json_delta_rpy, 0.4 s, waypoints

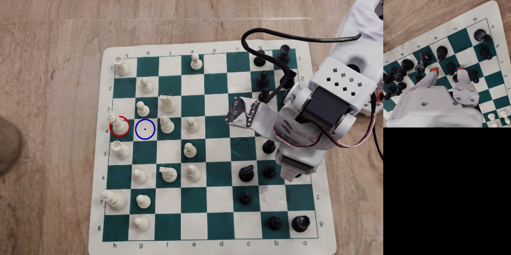R 113 133 70, 2 -1 -100, 44 90 1, 27. Camera 201 262 558, 8 -35 -93, -100 3 -10

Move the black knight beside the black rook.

{"arm": {"position": {"x": 39.4, "y": -6.6, "z": -2.8}, "rotation": {"roll": -0.9, "pitch": 1.2, "yaw": 40.5}, "grip": 0.20}}
